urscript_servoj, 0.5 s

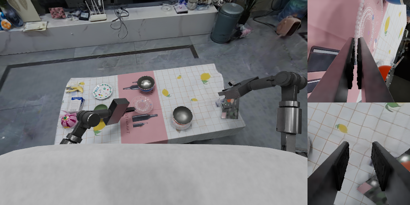R joints 124 -66 -87 -77 41 92 -35, 560 -405 165, 38 32 -87, 54 -84 -7, 27. L joints -85 -95 115 -99 -21 53 -53, 497 134 69, 47 -61 -64, 39 -51 77, 3. Torso joints 14. Base. Camera 64 -1 884, 51 0 -86, 1 -100 0
servoj([2.1676, -1.1589, -1.5236, -1.3459, 0.7163, 1.6046, -0.6059]) # right
rq_move(181) # right
servoj([-1.4758, -1.6519, 2.0002, -1.7237, -0.3693, 0.9203, -0.9260]) # left
rq_move(248) # left
set_torso([0.014])
set_base([0.000, 0.000, 0.0000])

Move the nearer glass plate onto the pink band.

rq_move(180) # right
servoj([-1.4469, -1.6519, 1.9812, -1.7697, -0.4071, 0.9753, -0.8481]) # left
rq_move(255) # left
set_base([0.000, 0.000, -0.0008])
